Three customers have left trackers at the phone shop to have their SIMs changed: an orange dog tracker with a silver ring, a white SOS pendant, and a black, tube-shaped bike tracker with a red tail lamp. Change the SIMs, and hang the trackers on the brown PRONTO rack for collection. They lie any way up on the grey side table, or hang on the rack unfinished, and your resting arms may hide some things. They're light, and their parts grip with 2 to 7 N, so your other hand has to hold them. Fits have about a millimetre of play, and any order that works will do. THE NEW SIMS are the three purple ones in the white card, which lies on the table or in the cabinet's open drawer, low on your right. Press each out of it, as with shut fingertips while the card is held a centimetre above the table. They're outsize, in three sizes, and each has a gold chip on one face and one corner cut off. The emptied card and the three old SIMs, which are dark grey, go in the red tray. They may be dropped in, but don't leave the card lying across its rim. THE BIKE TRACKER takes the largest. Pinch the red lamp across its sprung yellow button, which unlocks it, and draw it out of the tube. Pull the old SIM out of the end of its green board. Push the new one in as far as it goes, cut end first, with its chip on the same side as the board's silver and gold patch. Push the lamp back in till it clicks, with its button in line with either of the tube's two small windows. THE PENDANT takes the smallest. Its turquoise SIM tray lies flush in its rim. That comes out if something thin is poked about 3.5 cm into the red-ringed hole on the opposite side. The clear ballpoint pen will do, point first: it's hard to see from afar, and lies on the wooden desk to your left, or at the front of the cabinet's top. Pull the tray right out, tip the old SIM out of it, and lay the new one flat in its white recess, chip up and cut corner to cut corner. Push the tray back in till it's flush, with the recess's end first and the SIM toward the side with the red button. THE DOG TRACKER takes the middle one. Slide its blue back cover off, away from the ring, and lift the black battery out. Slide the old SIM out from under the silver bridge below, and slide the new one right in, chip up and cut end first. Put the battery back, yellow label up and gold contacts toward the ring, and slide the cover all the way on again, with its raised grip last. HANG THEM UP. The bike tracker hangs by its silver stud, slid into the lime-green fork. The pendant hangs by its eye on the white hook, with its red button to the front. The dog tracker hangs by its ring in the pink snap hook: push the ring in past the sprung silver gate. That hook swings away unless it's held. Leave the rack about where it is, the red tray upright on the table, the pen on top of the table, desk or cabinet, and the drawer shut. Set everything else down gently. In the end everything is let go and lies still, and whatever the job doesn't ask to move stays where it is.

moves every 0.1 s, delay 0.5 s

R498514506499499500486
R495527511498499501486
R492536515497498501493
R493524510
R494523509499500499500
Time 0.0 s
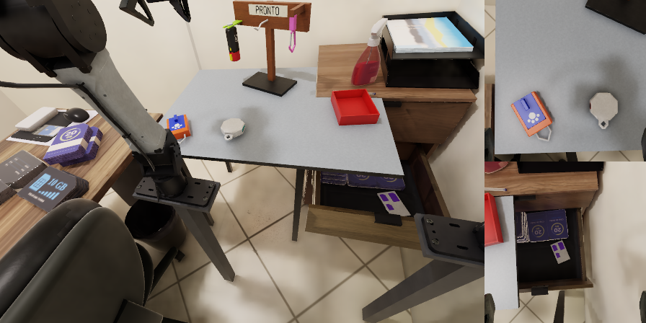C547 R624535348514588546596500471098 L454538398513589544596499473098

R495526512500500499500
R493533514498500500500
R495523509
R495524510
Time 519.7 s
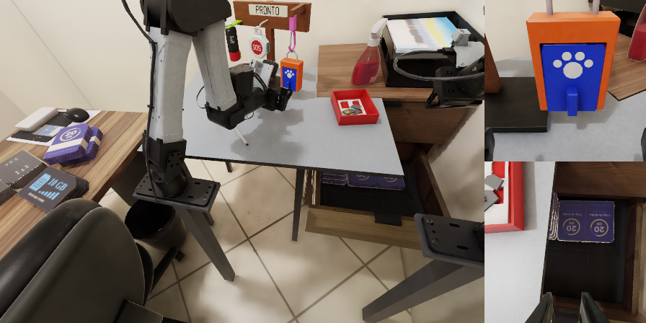C547 R602591356500586551599509486020 L519598413563519576577503436098

R509539467488507499500
R502545469491503501500
R499550469492500502500
R495550469492499502500
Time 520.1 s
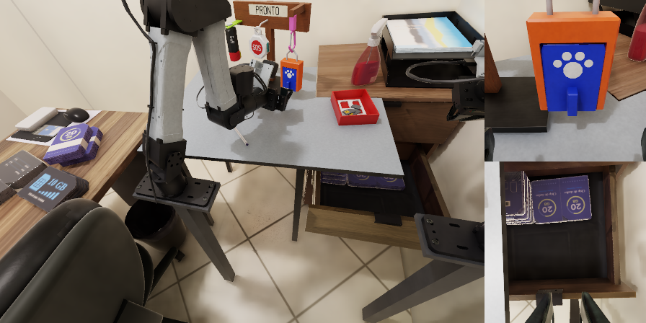C547 R610595347508591540596504472020 L519598413563519576577503436098

R491550470492498503500
R489550470492499503500
R490538474492499503500
R486537473491497504500
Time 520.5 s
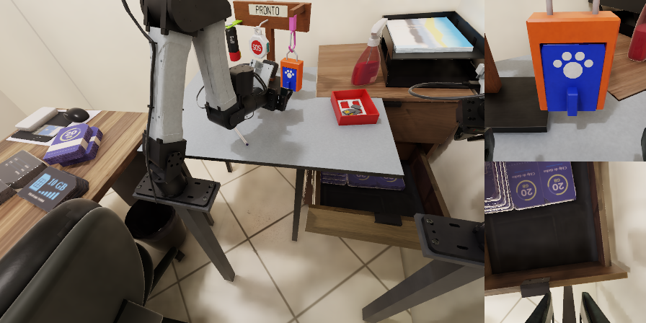C547 R614606340512594532593500465020 L519598413563519576577503436098

R484538475491496503500
R480545470488494504500
R482536471489495504500
R484534470487495503500
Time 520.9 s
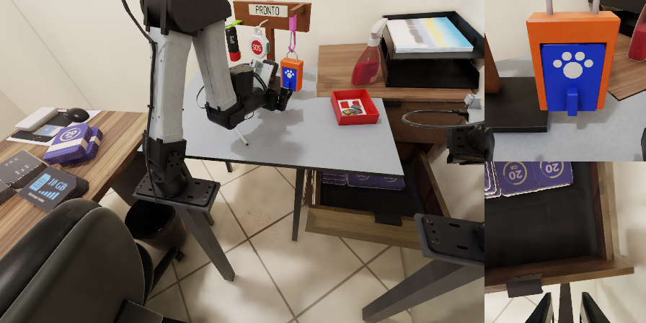C547 R614618335511595528594499465020 L519598413563519576577503436098

R486536469487495502500
R485542464484495502500
R487531465486496502500
R490531471487496502500
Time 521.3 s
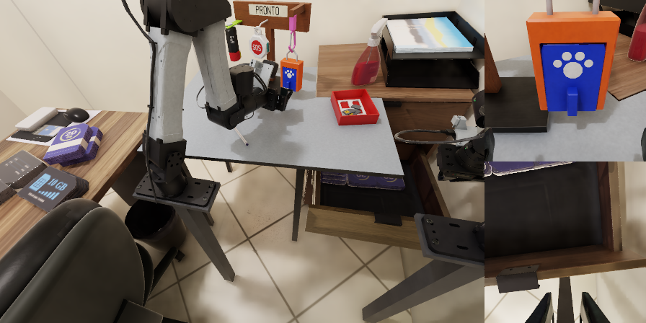C547 R611629331509597522594499466020 L519598413563519576577503436098

R493535480489495501500
R492539480488495502500
R496536478490496502500
R500533473492498501500
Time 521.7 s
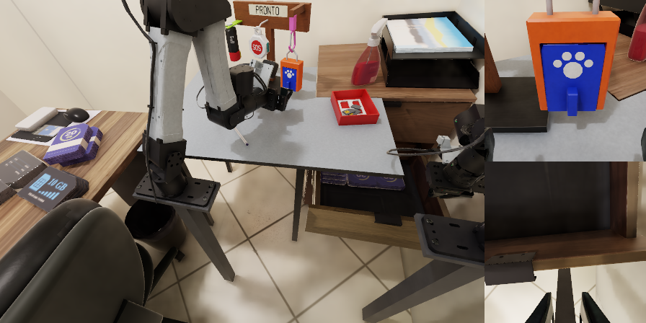C547 R609641326505599512595499469020 L519598413563519576577503436098

R500524472492499501500
R500523468491498501500
R501525471493497501500
R500520473493496501500
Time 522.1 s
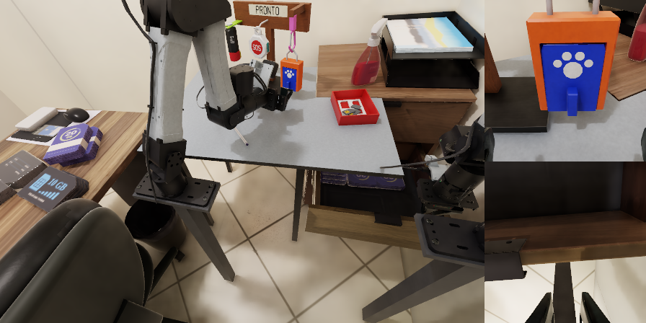C547 R607653322503600503596498471020 L519598413563519576577503436098

R498515469492496501500
R499511473493495500500
R498511470492496501500
R497509472492496501500
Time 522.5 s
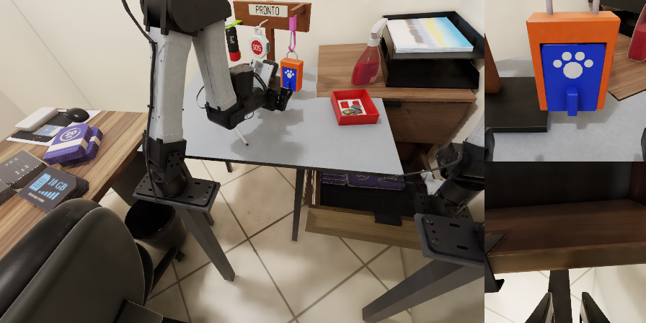C547 R608663317501600498596498471020 L519598413563519576577503436098

R498506476494497500500
R498504479494497500500
R497501482495497500500
R496497488497498501500
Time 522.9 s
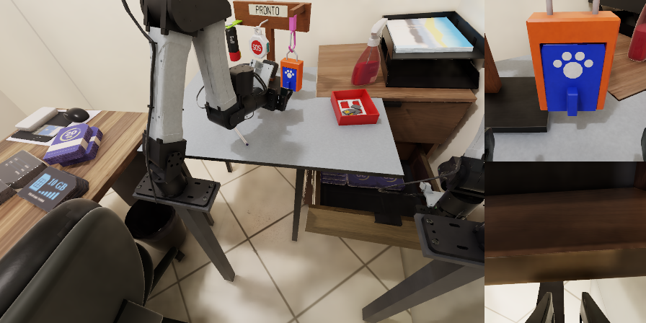C547 R608670312500600494596498473020 L519598413563519576577503436098

R494494491498498502500
R492491493499499502500
R491489495500499503500
R491489494
